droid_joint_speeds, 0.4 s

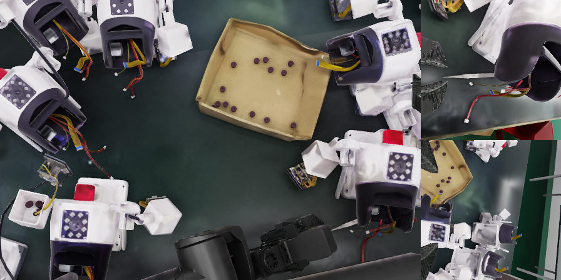R joints 19 -9 -26 -154 18 72 58, 378 -329 356, 78 22 -58, 28 -96 1, 95. L joints -16 20 -83 -98 13 34 1, 147 -186 40, 12 -70 -71, -99 -16 -1, 21. Camera 169 44 996, 21 -4 -98, -16 -99 0

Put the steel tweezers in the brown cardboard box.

[0.00, 0.00, 0.00, 0.00, 0.00, 0.00, 0.00, 0.00, 0.00, -0.04, 0.00, 0.06, 0.00, -0.03, 0.00, 0.77]
